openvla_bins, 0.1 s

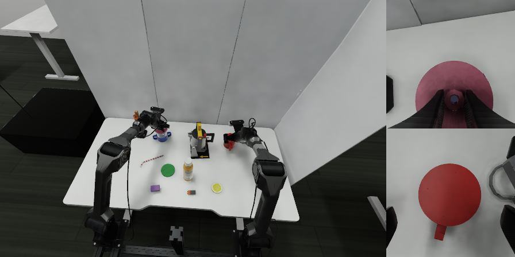R 240 57 1036, -11 16 98, 99 -10 13, 100. L -199 -12 1054, 8 19 98, 98 19 -11, 19. Camera 938, 3 -63 -77

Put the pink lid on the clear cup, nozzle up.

128 128 128 128 128 128 253 128 128 127 128 128 128 6
